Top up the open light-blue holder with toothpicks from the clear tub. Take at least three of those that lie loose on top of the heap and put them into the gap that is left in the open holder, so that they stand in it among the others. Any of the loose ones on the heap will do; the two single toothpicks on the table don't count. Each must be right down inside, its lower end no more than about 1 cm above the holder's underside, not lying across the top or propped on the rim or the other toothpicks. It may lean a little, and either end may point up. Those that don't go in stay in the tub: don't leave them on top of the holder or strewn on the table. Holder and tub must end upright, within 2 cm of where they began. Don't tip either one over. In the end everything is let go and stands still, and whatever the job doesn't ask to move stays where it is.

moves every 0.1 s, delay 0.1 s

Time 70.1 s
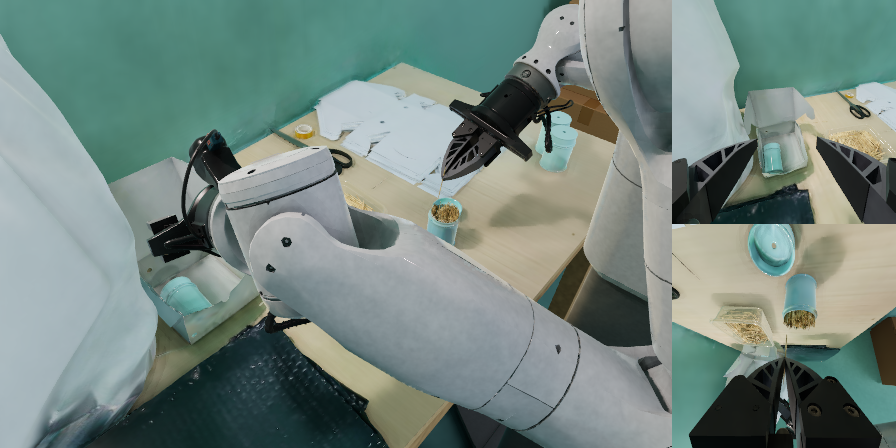C543 R541623410432558455560509421001e659585410 L463601363455557569584500554081e563591292

R500503502e495506488
R500500502e495506490
hold
hold
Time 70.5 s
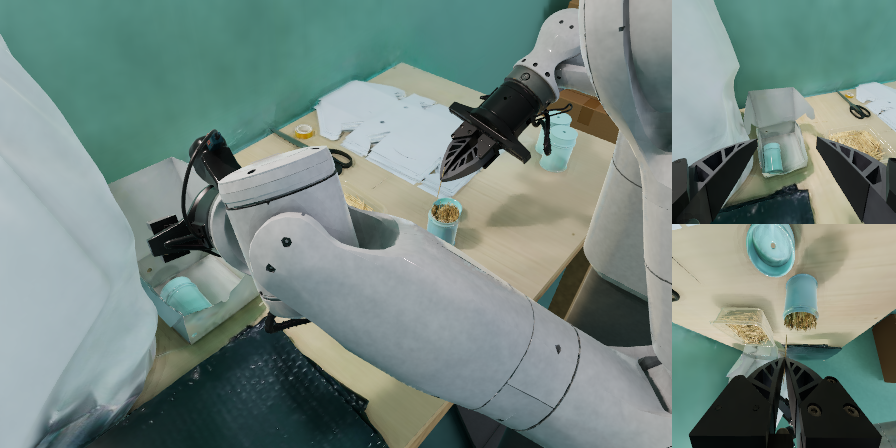C543 R540624410431557455559508420001e658587407 L463601363455557569584500554081e563591292

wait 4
R501503499
R502506499
R501509499e492508483
R500510499e488510478
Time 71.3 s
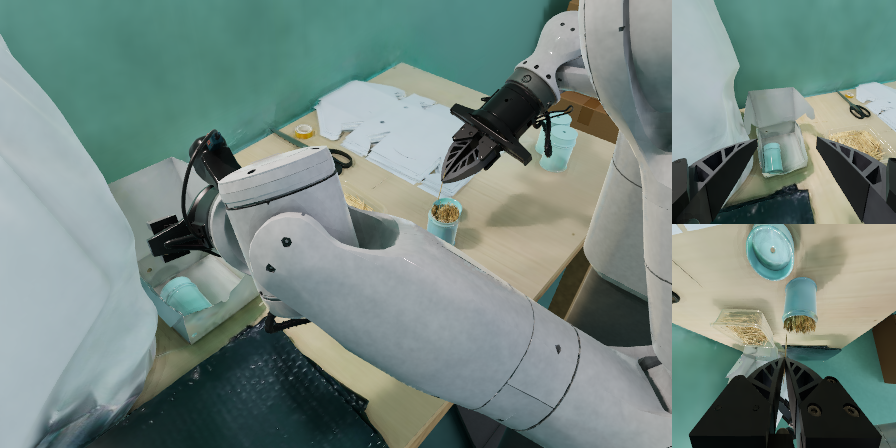C543 R542626410432558455560509421001e657587405 L463601363455557569584500554081e563591292

R498509500
R500511501
R500512501e492505488
R500512500e490506486
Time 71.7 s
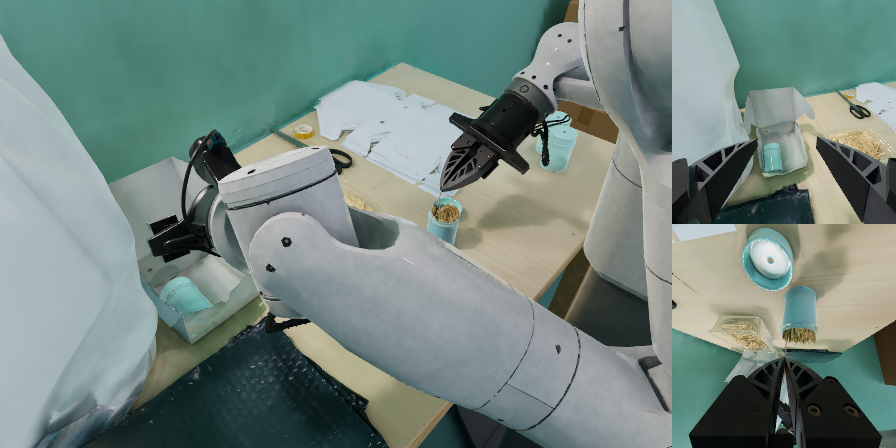C543 R541630410431557455560509420001e655589400 L463601363455557569584500554081e563591292

R499509500
R500508501
R500507500
R499505500
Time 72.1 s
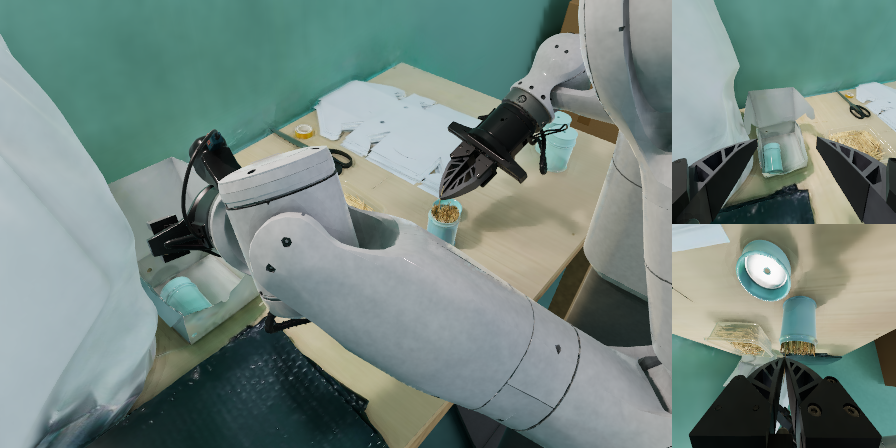C543 R541633410431557455559509420001e652591397 L463601363455557569584500554081e563591292

R499504499e494503493
R499505500e493503492
R499505501
R500504501
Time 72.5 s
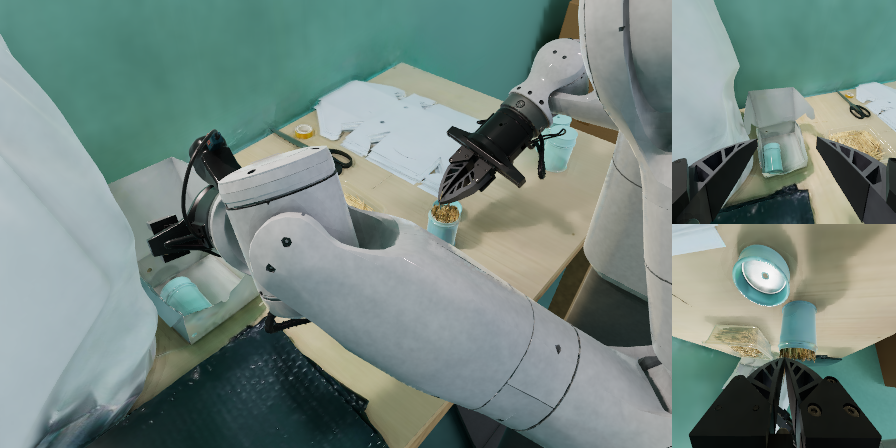C543 R541636410431557455560509420001e651591395 L463601363455557569584500554081e563591292

R500502500500500500514
R499500501500500500509
R499500501500500500506
hold
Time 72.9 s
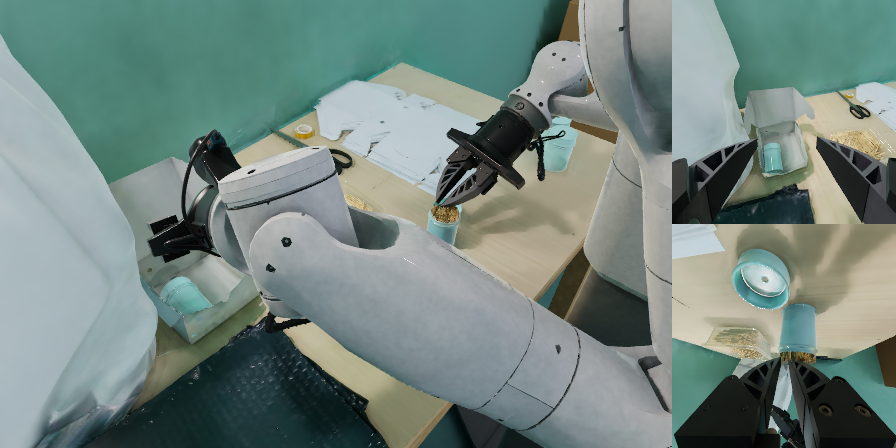C543 R541636410431557455560509420010e651592395 L463601363455557569584500554081e563591292

hold
hold
hold
hold
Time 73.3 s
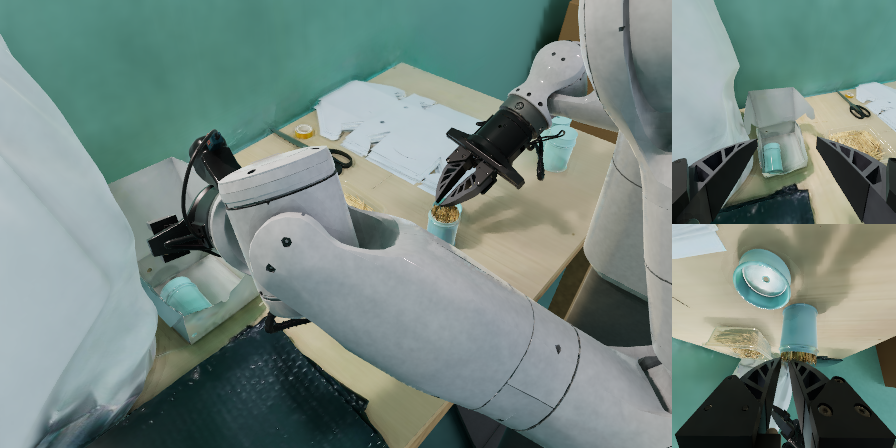C543 R541636410431557455560509420009e651592395 L463601363455557569584500554081e563591292

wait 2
R501493500500500500507
R501485500500500500507
R505477503500500500539
R508473506500500500535
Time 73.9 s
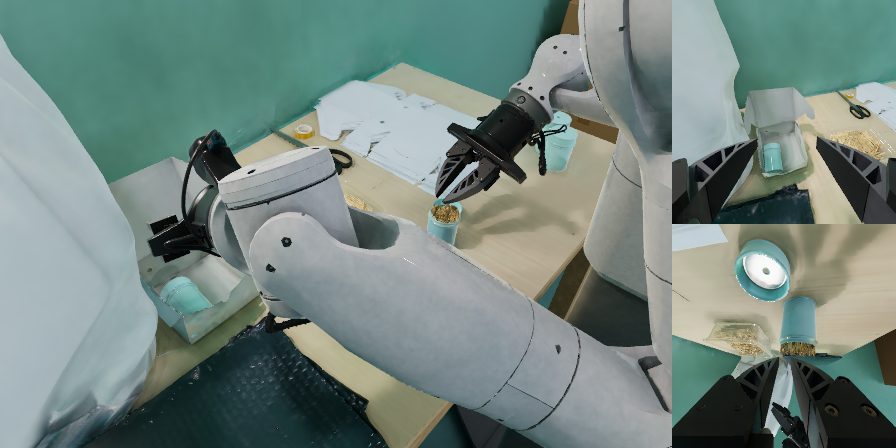C543 R541632410431557454560508420022e651591395 L463601363455557569584500554081e563591292

R514474511501500500540
R518477513501500500535
R514487511501501500523
R507494506501501500509
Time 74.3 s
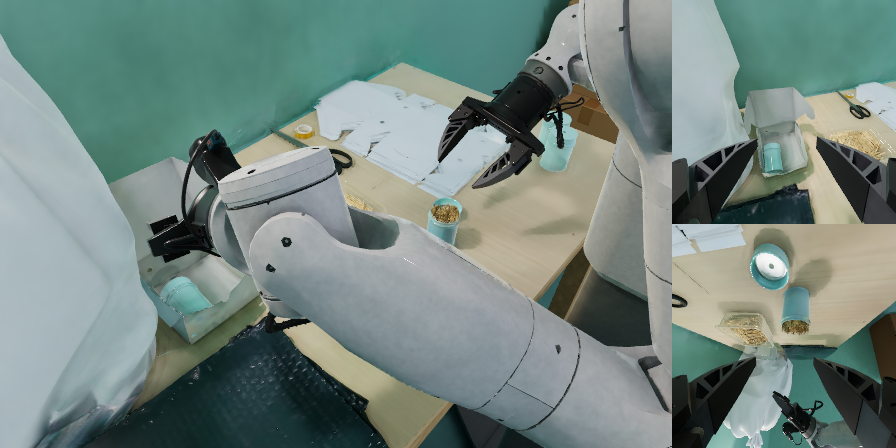C543 R547622414431557455559508420078e655589396 L463601363455557569584500554081e563591292

R505497503
R505497503
R505497504
R504498503
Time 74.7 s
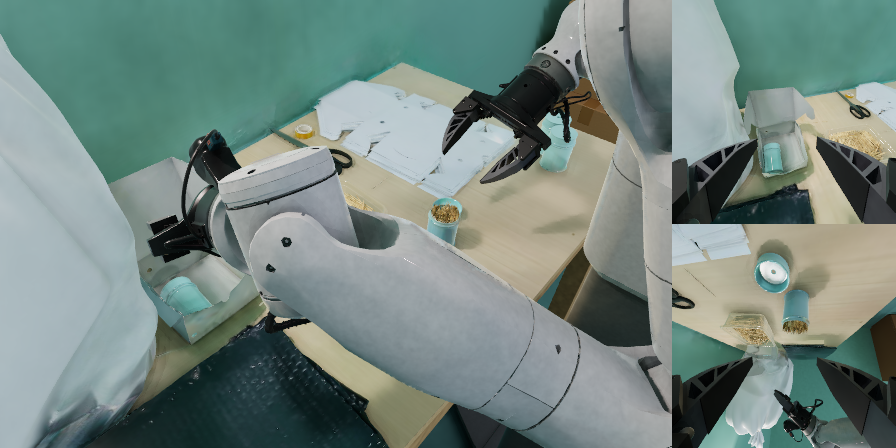C543 R549621415431557455559508420079e656589396 L463601363455557569584500554081e563591292

R502499502
hold
hold
hold
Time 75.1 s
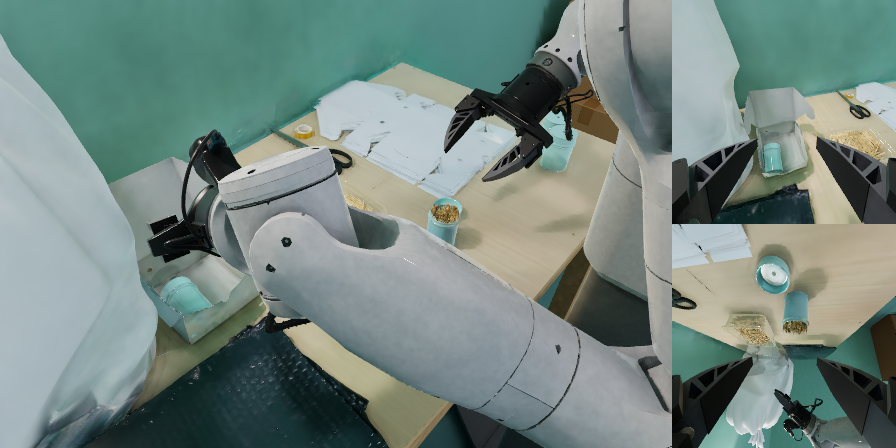C543 R549621415431557455559508420079e657588396 L463601363455557569584500554081e563591292

hold
hold
hold
hold
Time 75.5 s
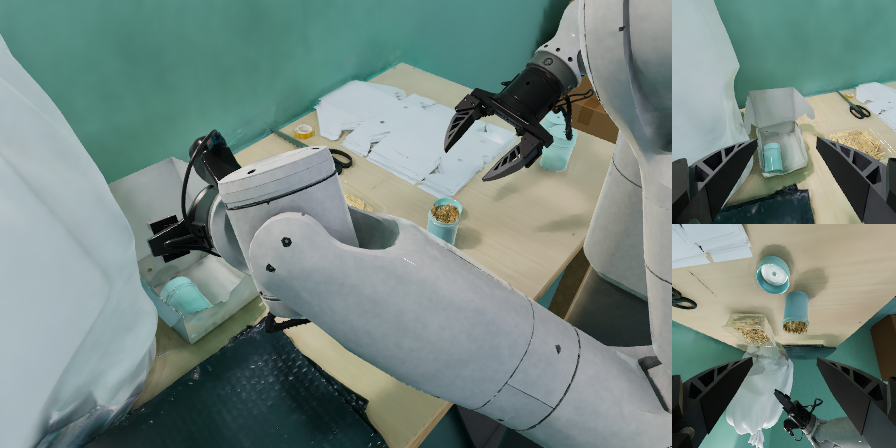C543 R549621415431557455559508420079e657588396 L463601363455557569584500554081e563591292

hold
hold
hold
hold
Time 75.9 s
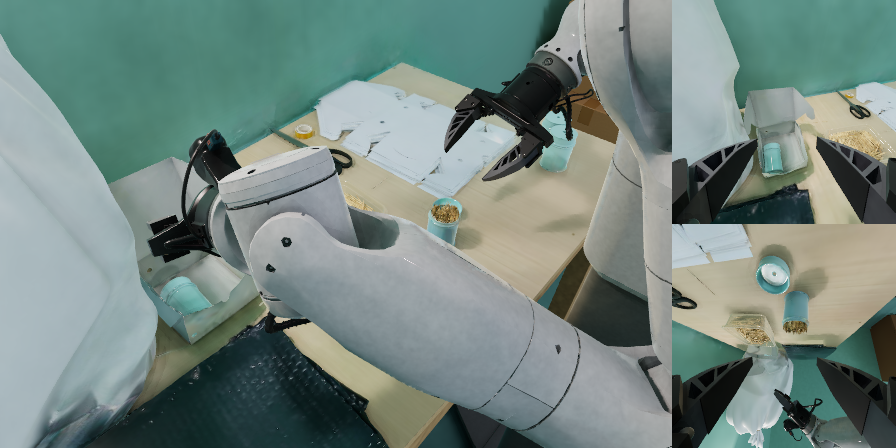C543 R549621415431557455559508420079e657588396 L463601363455557569584500554081e563591292

hold
hold
hold
hold
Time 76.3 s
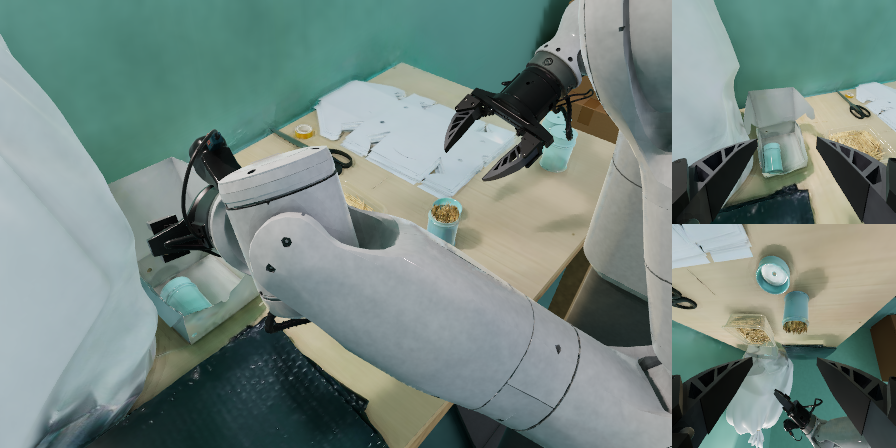C543 R549621415431557455559508420079e657588396 L463601363455557569584500554081e563591292

done
